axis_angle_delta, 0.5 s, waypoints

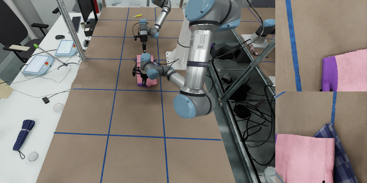R 355 -53 49, -6 71 -71, 6 -70 -71, 12. L 353 345 28, 0 0 -100, -15 -99 0, 12. Camera 379 1116 1001, 3 -58 -81, -100 -3 -1

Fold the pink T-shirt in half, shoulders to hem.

right position: 0.0 -0.2 -0.1; rotation: 0.63 -0.44 -0.64 0.1; gripper: 0.0
left position: 0.0 -0.1 0.0; rotation: 0.66 -0.48 -0.57 0.2; gripper: 0.0
